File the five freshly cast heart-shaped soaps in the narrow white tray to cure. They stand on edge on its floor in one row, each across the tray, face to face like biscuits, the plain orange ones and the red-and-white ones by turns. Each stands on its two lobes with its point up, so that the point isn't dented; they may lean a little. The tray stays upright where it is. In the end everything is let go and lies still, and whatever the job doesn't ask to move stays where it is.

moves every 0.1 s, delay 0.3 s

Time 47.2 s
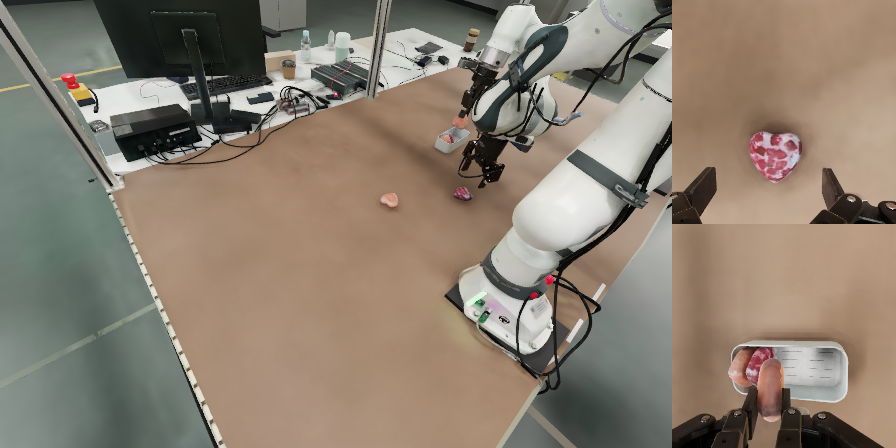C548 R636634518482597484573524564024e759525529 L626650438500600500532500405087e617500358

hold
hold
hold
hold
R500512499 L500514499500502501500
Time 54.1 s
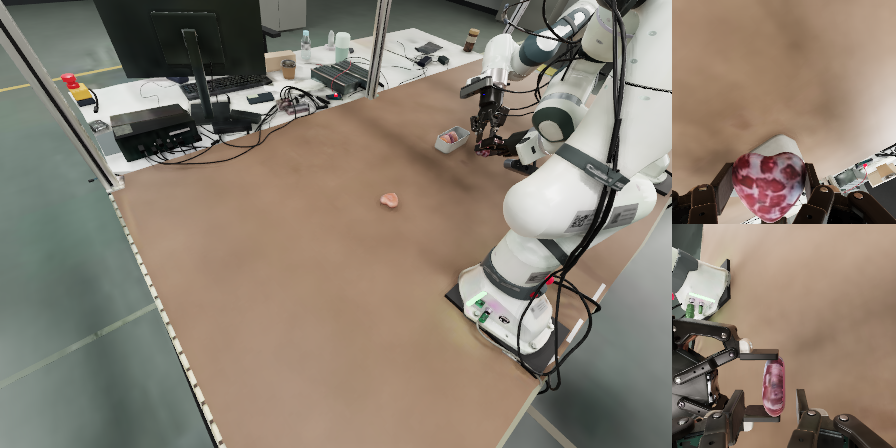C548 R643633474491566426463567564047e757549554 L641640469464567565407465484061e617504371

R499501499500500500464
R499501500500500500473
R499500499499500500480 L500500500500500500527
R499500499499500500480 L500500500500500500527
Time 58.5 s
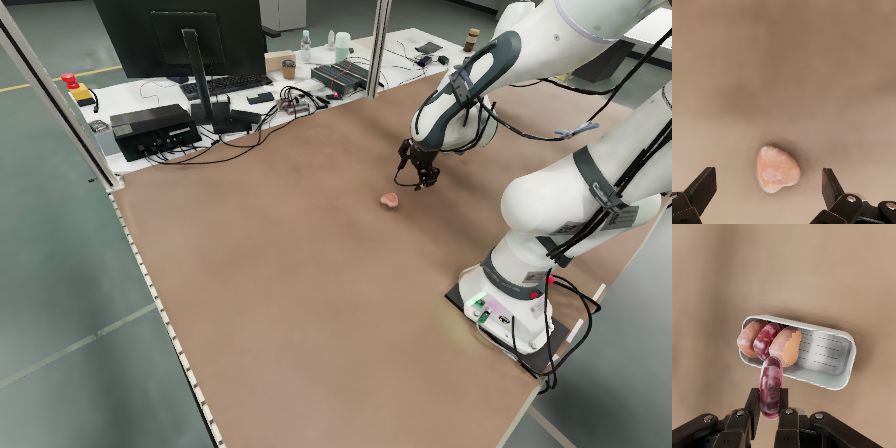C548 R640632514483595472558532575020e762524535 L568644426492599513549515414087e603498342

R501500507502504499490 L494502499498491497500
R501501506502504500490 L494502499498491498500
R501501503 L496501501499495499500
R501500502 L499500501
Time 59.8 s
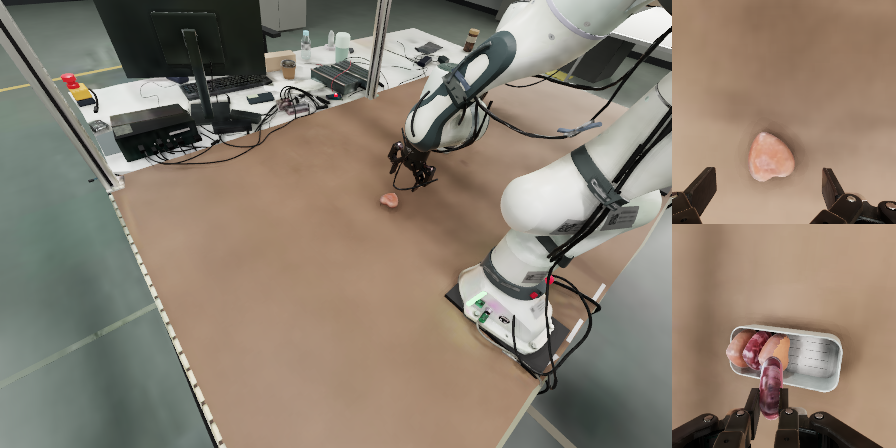C548 R640632518483596478566528570020e762523533 L564646424496600507567508427087e602499345

R500501505502503499490 L492504497497491498500
L494502500498495499500
R500501502501502500490 L496503500499496500500
R500502504501503500490 L496504498499494499500
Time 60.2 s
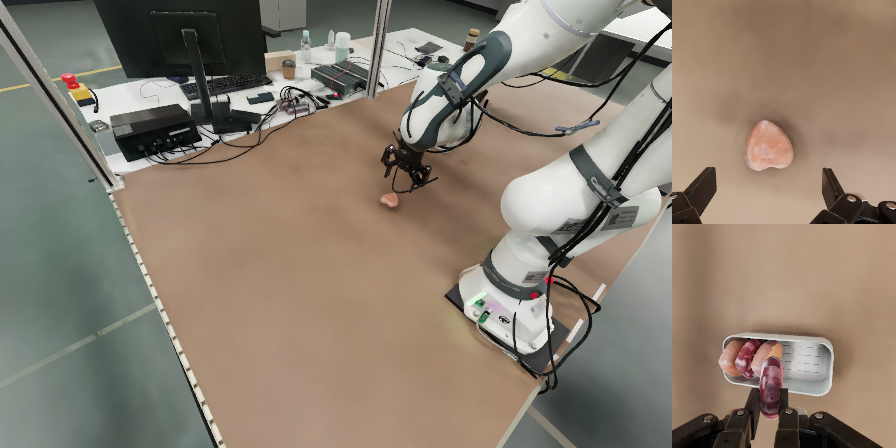C548 R640633520482597481570526567020e762523532 L561647423498600504576504436087e602499348

R500503504 L494505498498493499500
R500502503501502500490 L493505499498494499500
R500500502 L496502500499497500500
hold
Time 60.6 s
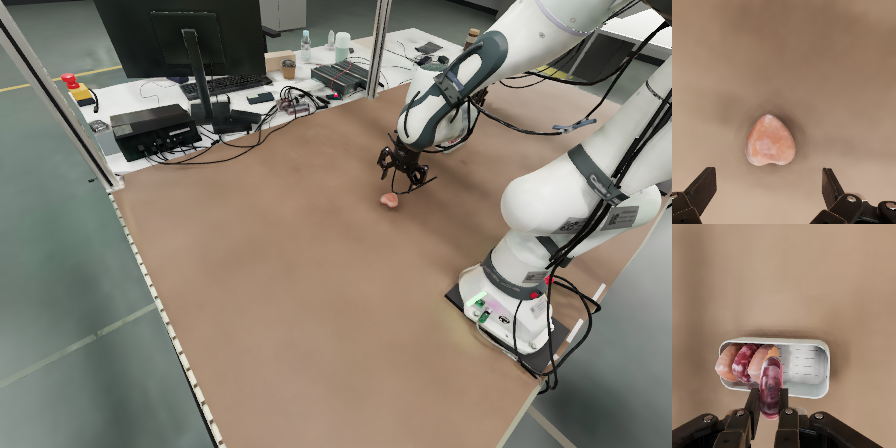C548 R640633521482597483572524565020e762523531 L559648422499600501581501442087e601499350

hold
hold
hold
hold
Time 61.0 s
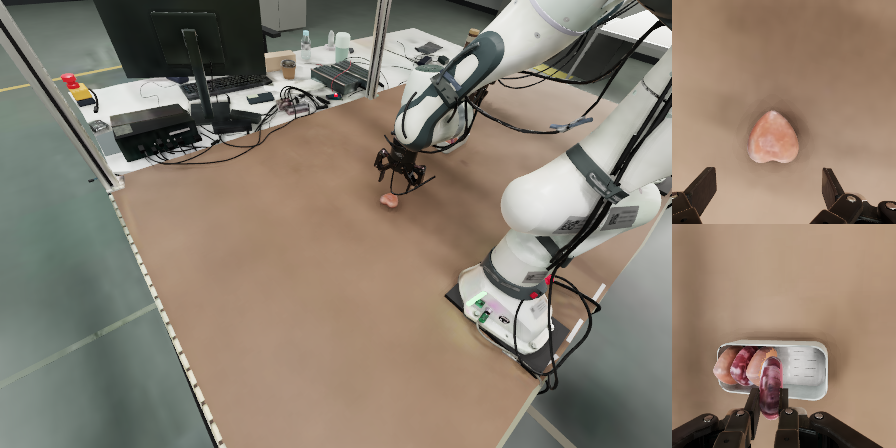C548 R640634521482597484573524564020e762523531 L558649422500600500583500445087e601500353

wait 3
R500512499499500501490 L500514501
R500524498497500502490 L500528502
R499533499497500501490 L499535503
R498532501 L499529504
R497523500 L499518503
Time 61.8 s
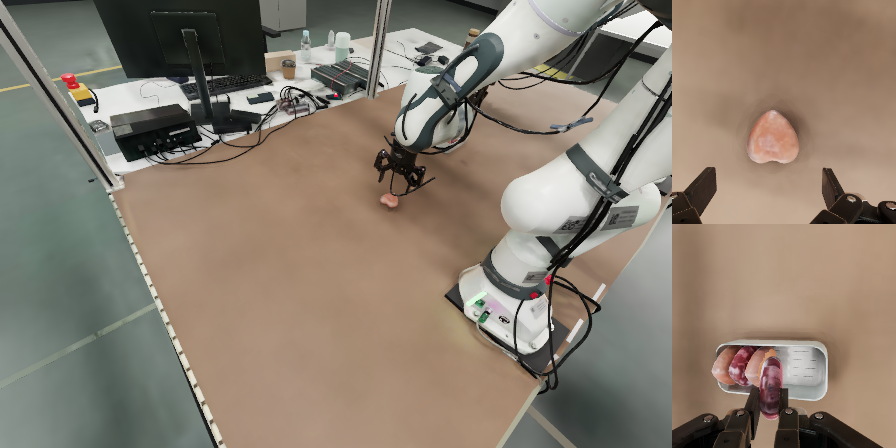C548 R640636521481597484573525564020e762523531 L557652422500600500584500445087e601500355

R497520498 L499515501
R497516499 L499512501500499500492
R497513500 L499510502500499500492
R497507499 L499505502500500500460
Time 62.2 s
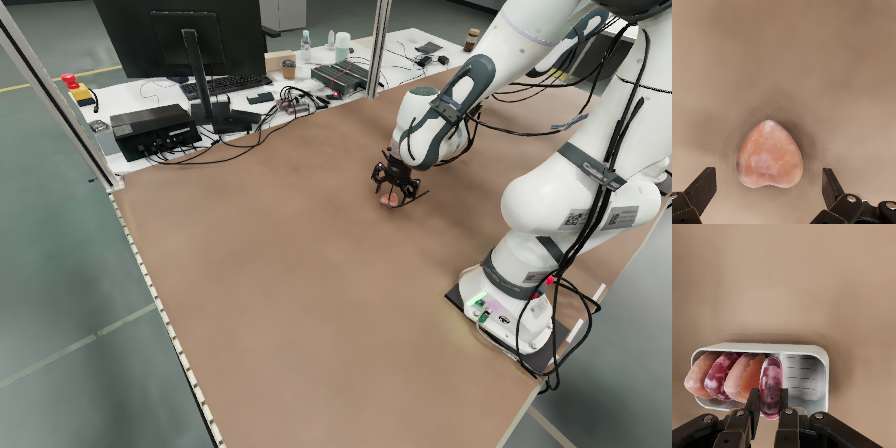C548 R640648521481596482573526564020e758528534 L557663422500600500584500445087e600504369

R497505499 L499502501500500500460
R497503500500500500514 L500500501500500500460
R498503500 L500500500500500500460
R499499500496500505500 L500500500500500500460
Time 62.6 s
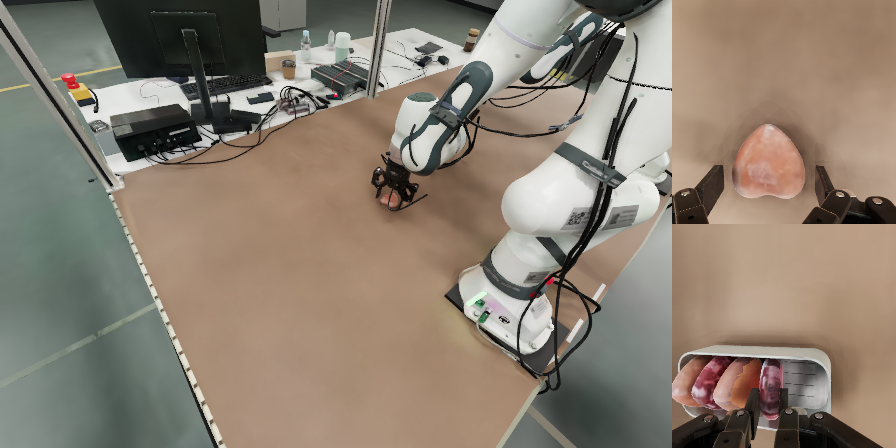C548 R640652520481596482573526564020e756531534 L557666422500600500584500446072e599506373

R500495501493500511496 L500499500500500500460
R500494500489500514500 L500493500500500500460
R500495497488500513500 L500487500
R493495490492499508515 L506480505502501496490
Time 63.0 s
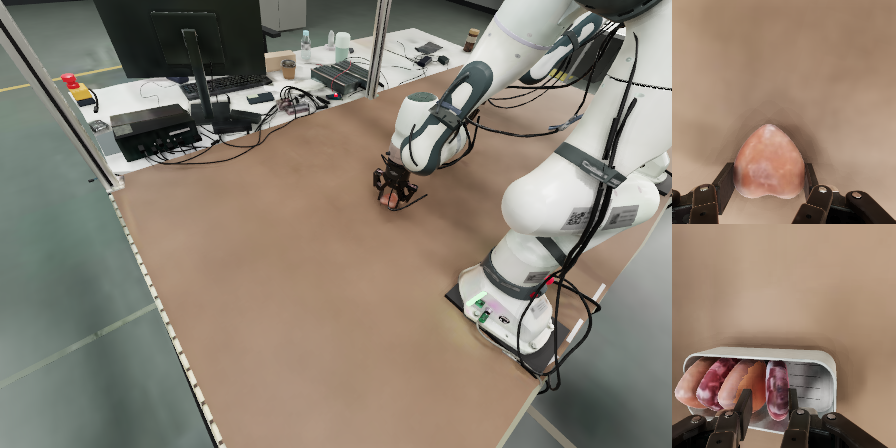C548 R639652520476595479571532563033e757531536 L557665422500600500584500446059e599505372

R491497490496499504515 L511478509505503493490
R489495489499500500518 L517482515507504491490
R490495491499500500509 L519486517507503492490
R493498496500500500506 L521491520507503492490
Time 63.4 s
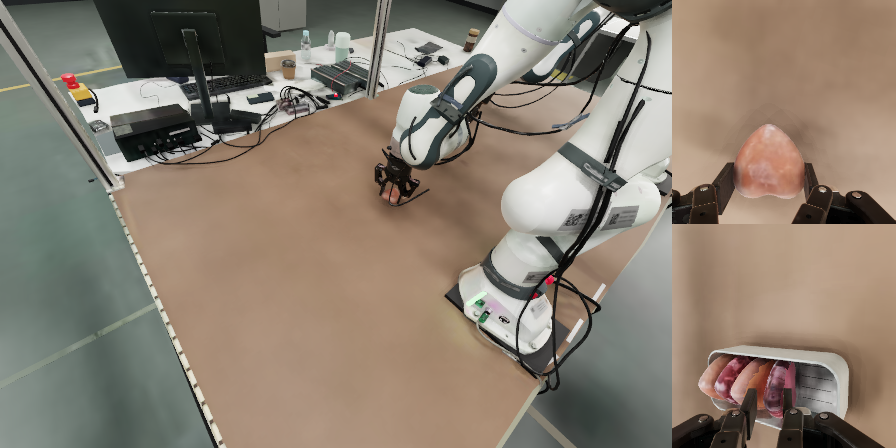C548 R638650519463587468565549558031e761532545 L559660424502600502583499445059e600503367

R495498497 L521490520507503492490
R496493497 L521491519507503492490
R496488498 L521492520507503493490
R498480499 L521493521507503493490
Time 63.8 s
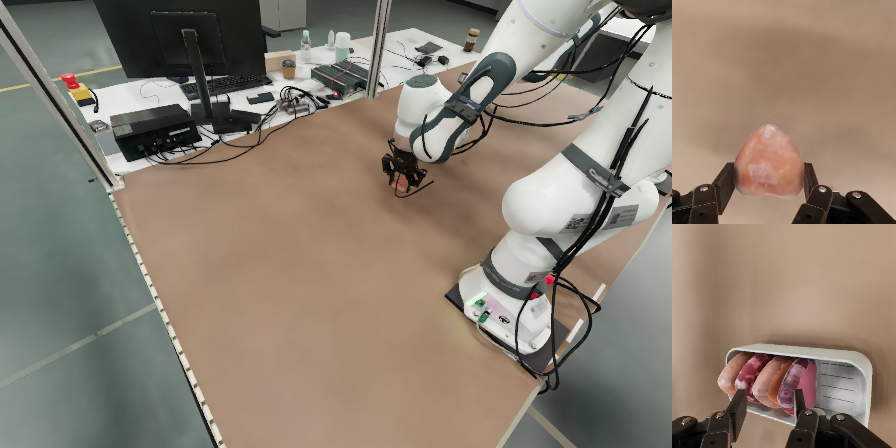C548 R635648516462587467565550558044e760532543 L567654431514598512580496441059e602501362

R500476499 L521493521507503493490
R500476494 L521494521507502493490
R500480490 L522495522507502493490
R498484485498500500500 L522496522507503493490
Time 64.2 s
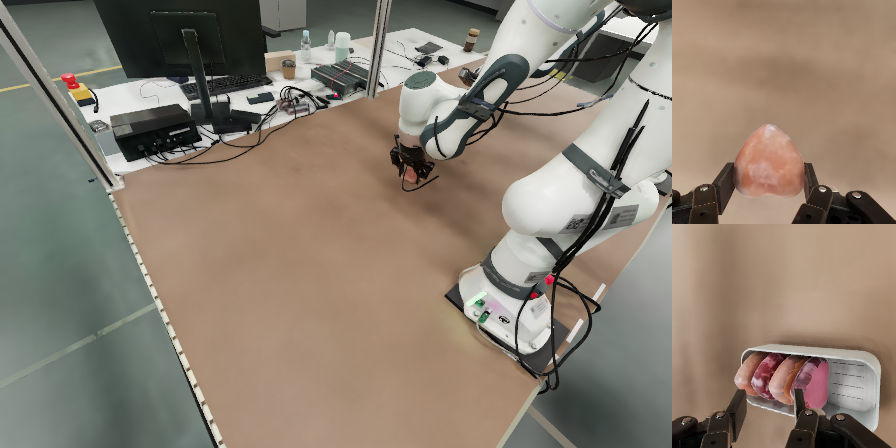C548 R633642515462587468565550558044e761530541 L575651439524595520577494437059e603501362

R497486484 L522495522508503493490
R496487483 L521495522508502494490
R496487481499501500500 L522495522507502494490
R495487480 L522496522507503494490
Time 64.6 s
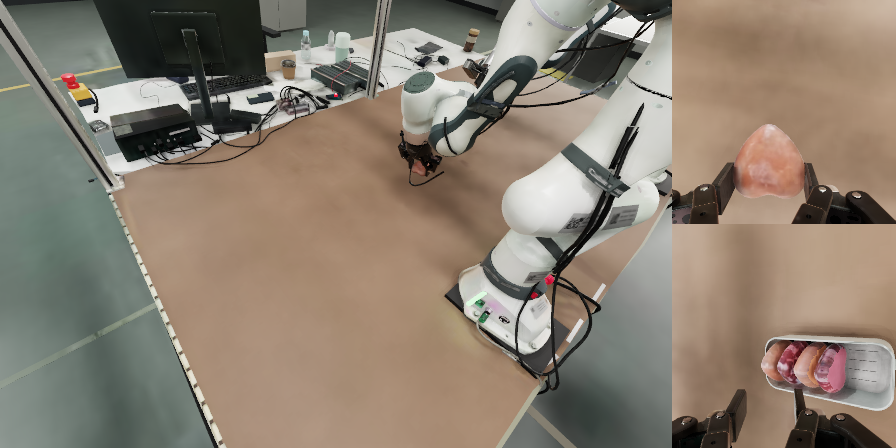C548 R633634511462586467565551557044e763526538 L585648448535590528574492433059e604502364

R496489481 L521496523507503494490
R495490481499500501500 L521496522507502494490
R495491480 L522496522507502494490
R494493482 L522496522507502494490
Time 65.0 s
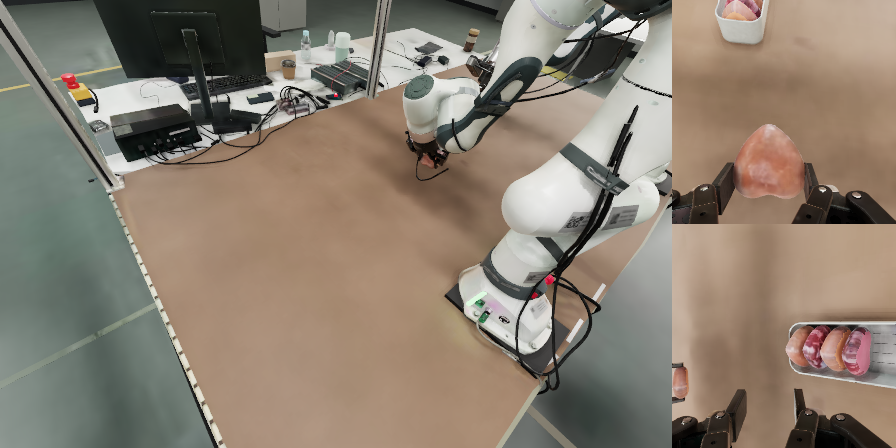C548 R631628503461586466565551556044e763524535 L594646456543583535571493430059e604503366

R494494482500501500500 L521497522507501495490
R495496487 L522496523507501495490
R496497490500501501500 L522496522507502495490
R496498492 L517497518507502495490
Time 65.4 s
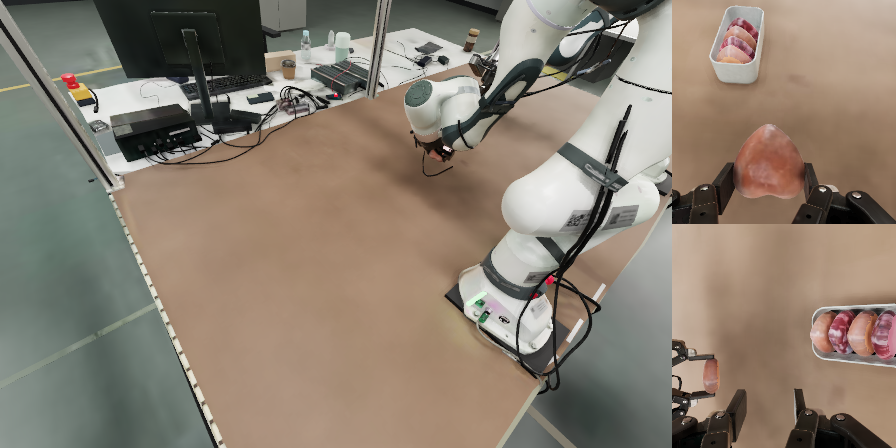C548 R629625495460585466565553555044e762523532 L603644465551575542568494427059e604504370

R496499490 L511498514507501495490
R495500488 L510498511506501495490
R494500490499501500500 L511497512506501495490
R494503492 L510498512505501496490
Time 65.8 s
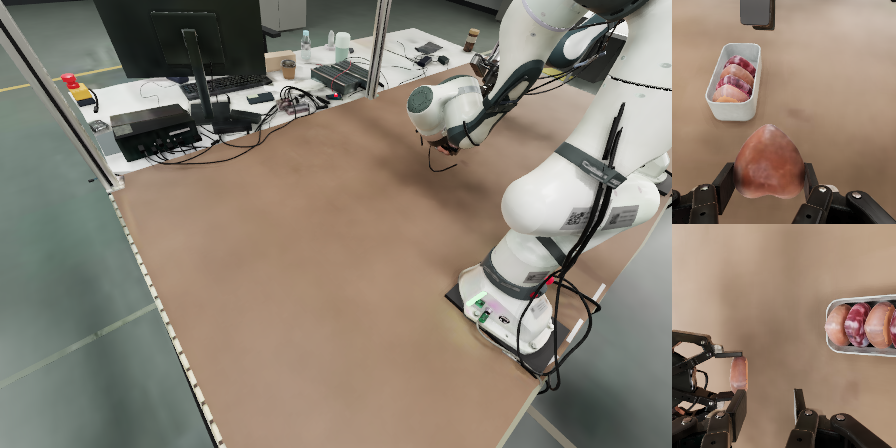C548 R628623490459585466565553555044e761523529 L611642472557567547566496425059e605506374

R495504494 L508499509505501497490
R495504494 L506499508504501498490
R496502497 L503498505
R496503498 L504499504502500499490
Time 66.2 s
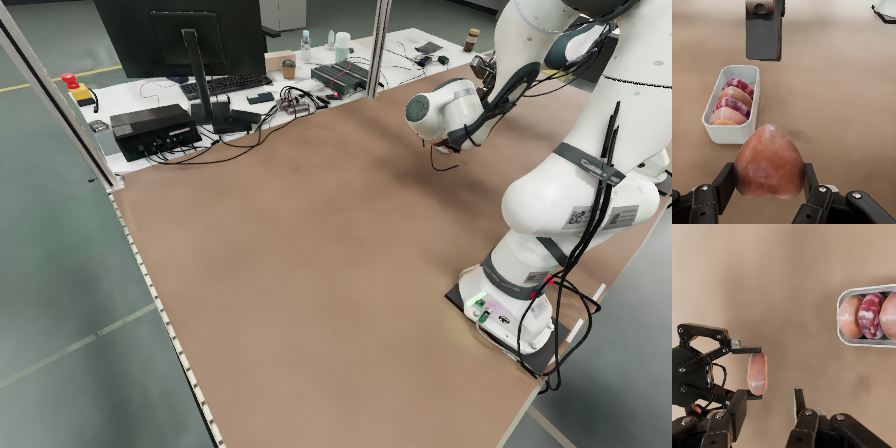C548 R626624486459584466565554554044e760524527 L615641476562560551564498424059e604507377

R496504498 L504498505
R496505496 L505498507502500498490
R496505497 L505499507502500498490
R497503499 L503500505
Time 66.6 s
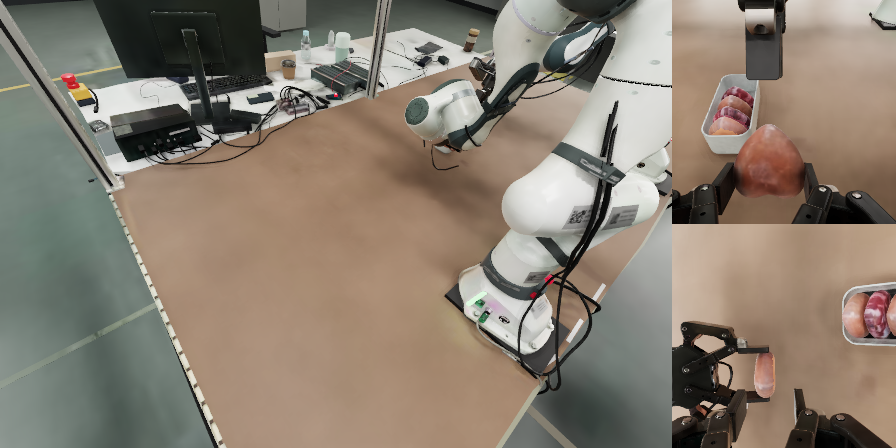C548 R625624485459584466565554554044e758525527 L617641478563557552564499423059e604508378

R497502500 L501500502
R498501500
hold
hold
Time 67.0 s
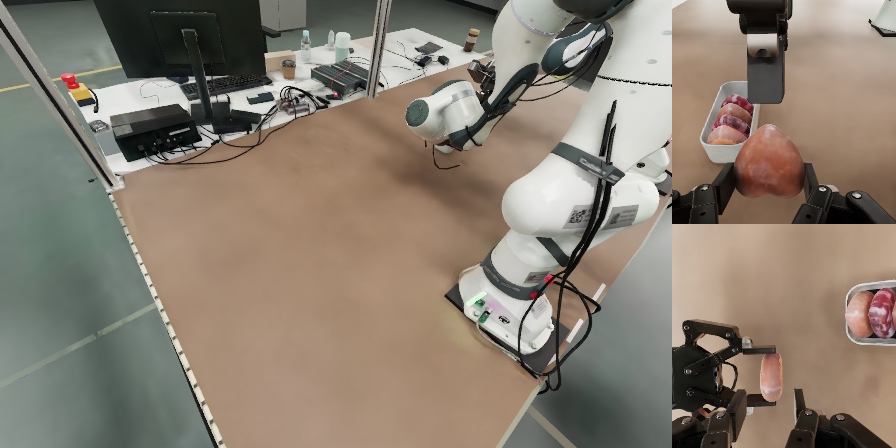C548 R624626484459584466565554554044e757526526 L619640479564555553564499423059e604508379

hold
hold
hold
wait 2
R496507496500500501500
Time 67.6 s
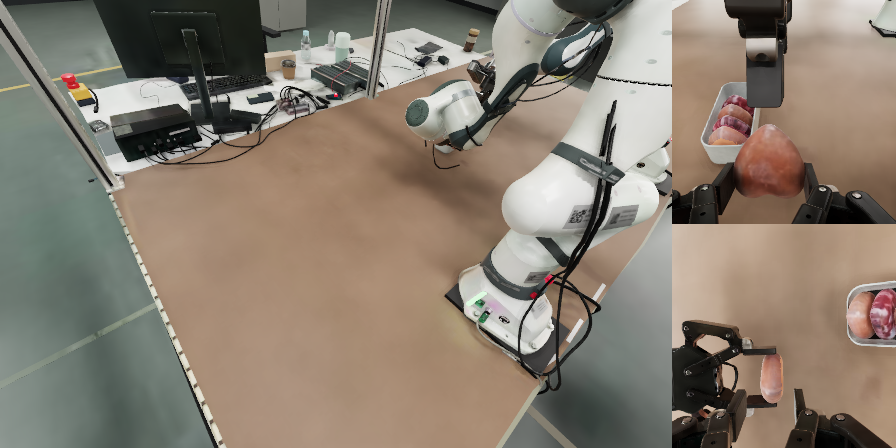C548 R624626484459584466565554554044e757526526 L619640480564555553564500423059e604508379

R493515493
R491517492
R492514495499501501500
R494506498
R496505498
R498503498500500500460
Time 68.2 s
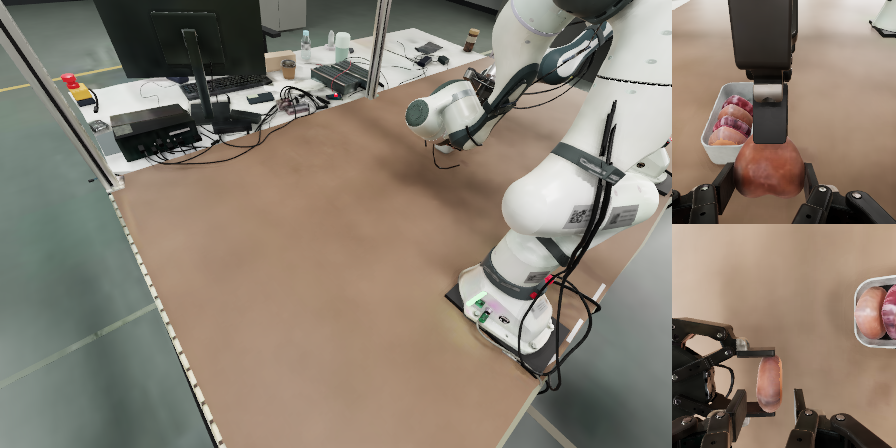C548 R622632481458584465565554553044e754530526 L619640480564555553564500423059e604508379

R499501499500500500460
R500500501500500500460
R500499501500500500469
R500499501500500500476 L500500500501500500528
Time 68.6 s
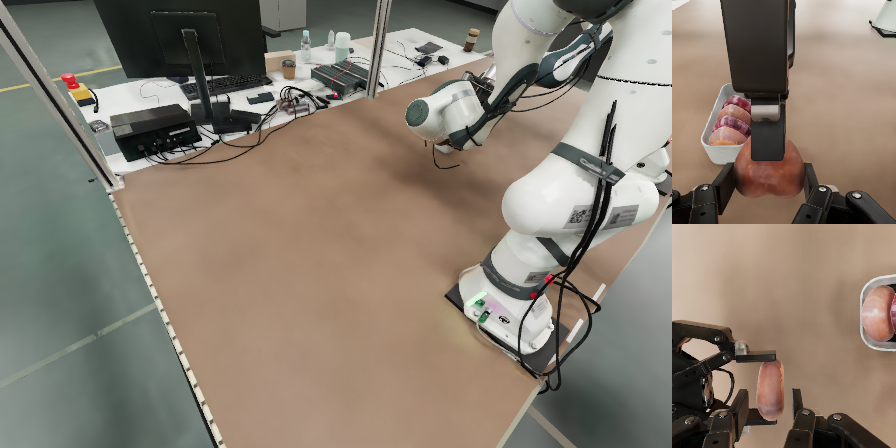C548 R620633481458584465565555553036e752532525 L619640480564555553564500423059e604508379

R500500500500500500476 L500500500500500500528
R500500500500500500476 L498499498500500500528
L496497496500501500521
R500499500 L490491491500501500512
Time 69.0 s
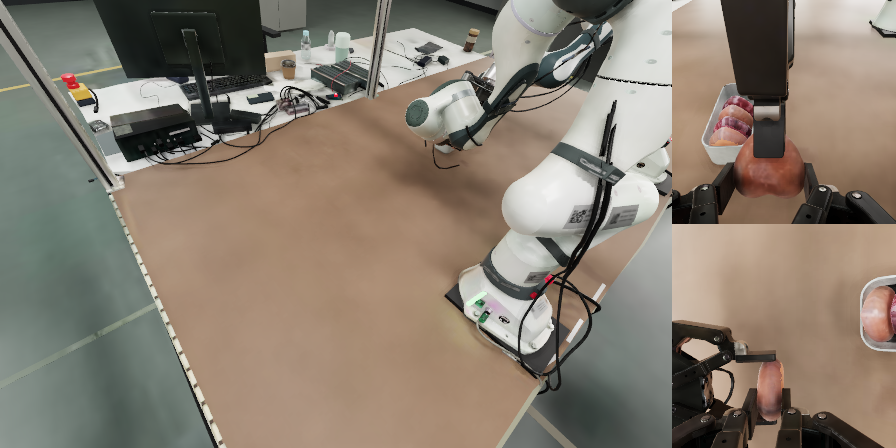C548 R620633481458584465565555553024e752532525 L619640480564555554564500423063e604508379

L485486486
R506494508502500498490 L484486485
R511488516503500497490 L487489486
R516488524504500496490 L488493488
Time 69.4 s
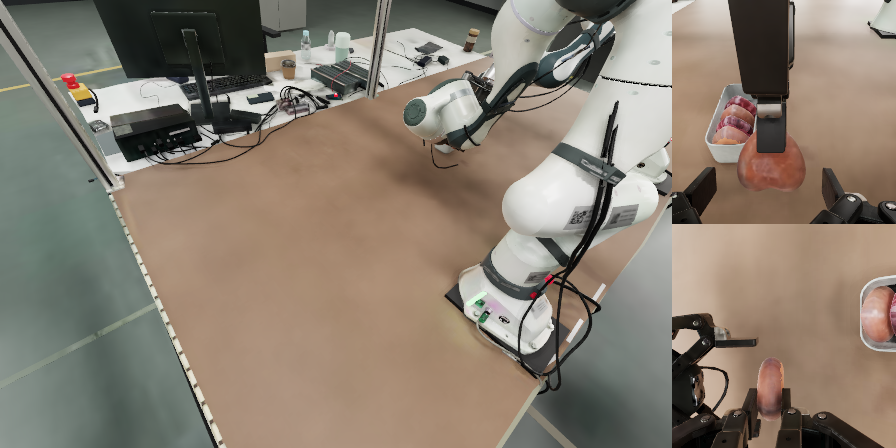C548 R620633481458584465565555553024e752531525 L616638478565554554564500423087e603507377

R516493524503499496490 L487492488
R515500523503499496490 L487492487
R514498524503499496490 L487492487
R515498524503499496490 L487493487
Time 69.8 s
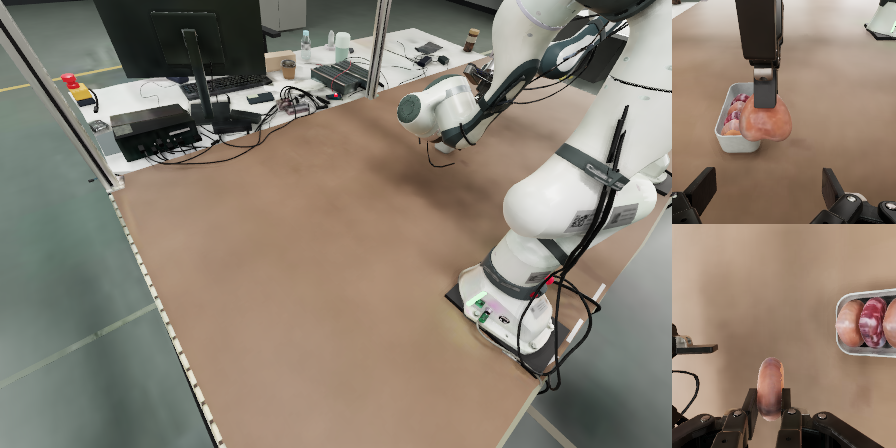C548 R624630488461587469567550555024e756527526 L610634473565554554564500423087e602505372

R515499524503499496490 L486493488
R514502525503500497490 L488494488
R514502524503500497490 L490495489
R514501524503499497490 L492495491
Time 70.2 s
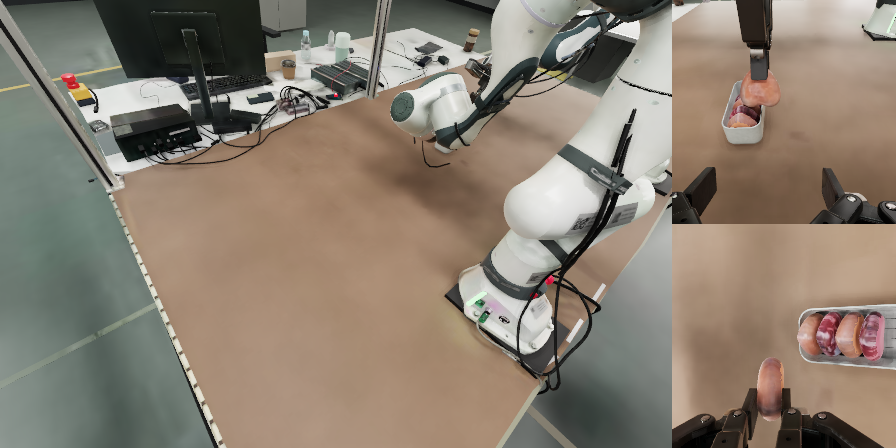C548 R630629498467590472569543558024e760524527 L604631469565554554564500423087e601503367

R514501524503499496490 L493496493
R512502523503499496490 L494497493
R512503521503499497490 L493497493
R509502517503499497490 L493496493
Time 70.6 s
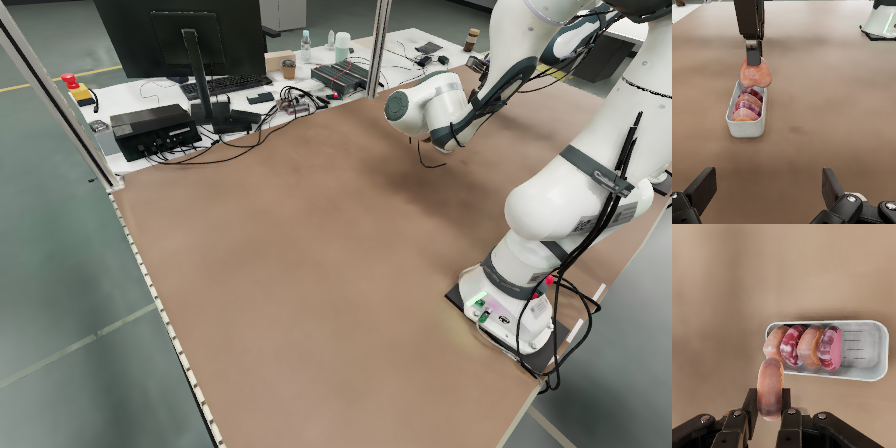C548 R635630508471593476571538560024e763521529 L600629465565554554564500423087e601502364

R509502515503500497490 L493496493
R507501511502500497490 L494497492
R506502511502500497490 L493497492
R504502508 L496498495
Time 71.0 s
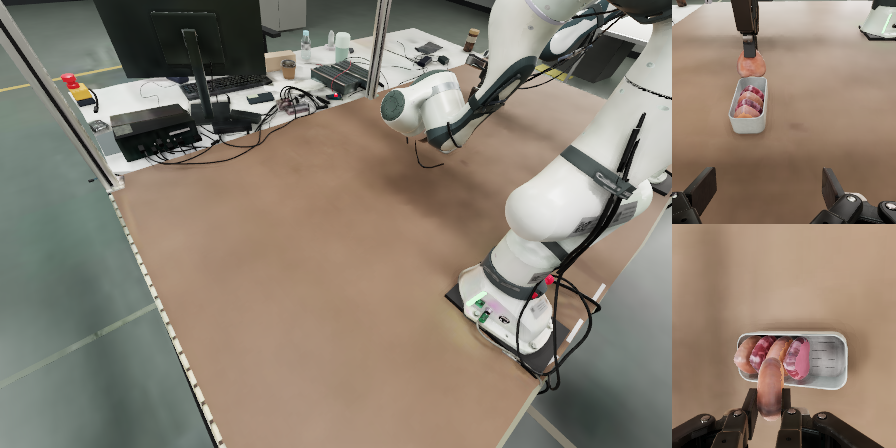C548 R640631517476595479572532562024e764520530 L597627463565554554564500423087e601502362

R503501507502499499490 L497498496
R503501506 L497499496
R504502508502500498490 L495498495
R503501505 L497498496
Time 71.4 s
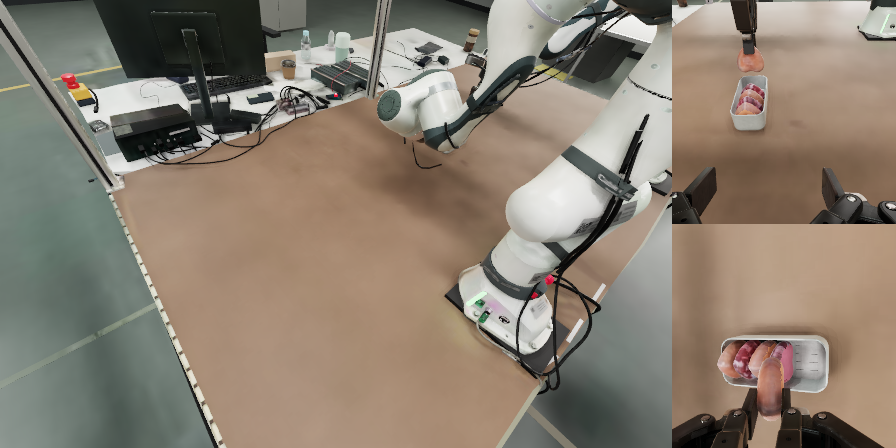C548 R642632521479596481573528563024e765520530 L595626461565554554564500423087e600501361

R502501504 L498499497
R502502504 L498499496
R504503507501499499490 L496499495
R503503506 L496498495
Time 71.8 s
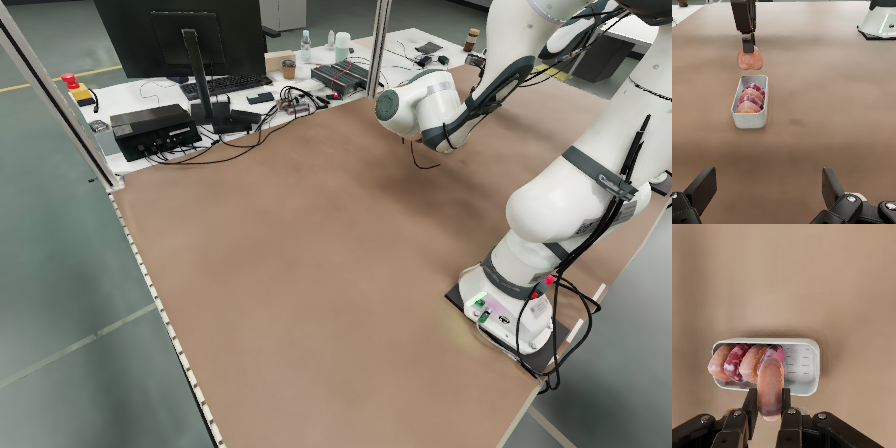C548 R643633523481597483573526563024e765520530 L594626460565554554564500423087e600501360

R502501503 L498499497
hold
hold
hold
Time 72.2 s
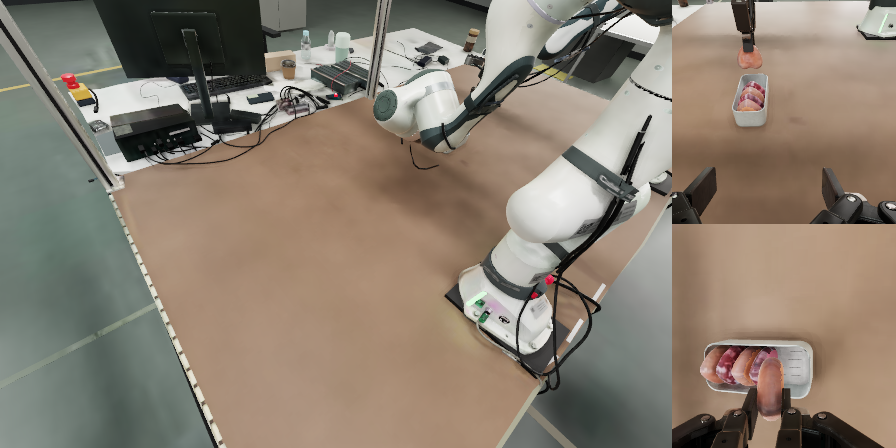C548 R644634525482597484573524564024e765520530 L592626459565554554564500423087e600501359

R501513499
R501526498499501500490
R499534499
R498531501
R498523501
R498520500
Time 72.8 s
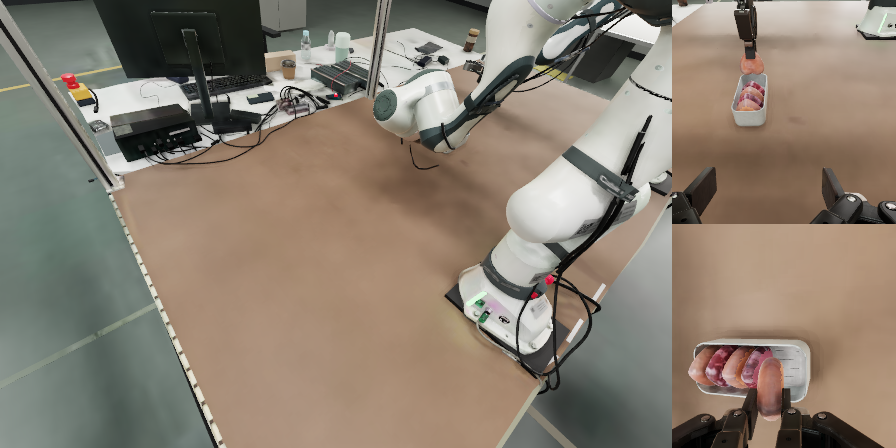C548 R645640525482597483573525563024e763522531 L592626458565554553563500423087e600501359

R497516499
R497512499
R497506499
R497505499
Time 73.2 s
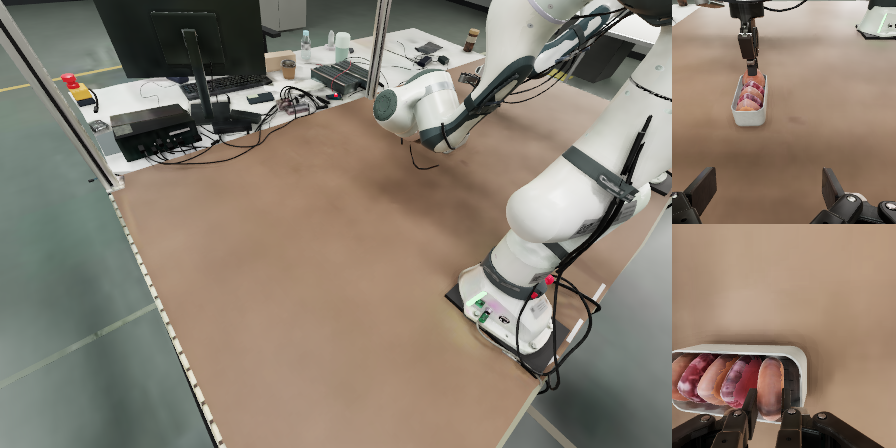C548 R645650525482597483573525563024e759527533 L593626458565554553563500423087e600501359

R497503500500500500514
R498502501
R499497501496500506500
R500493501491499512496
